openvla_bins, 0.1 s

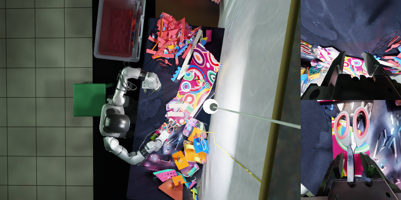R 82 261 1981, 25 -28 93, 75 66 -1, 39. L 52 -90 1889, 23 6 97, 10 -99 4, 44. Camera 2006, -3 2 -100

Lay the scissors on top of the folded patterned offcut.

125 133 114 130 129 129 124 128 128 128 128 128 128 139
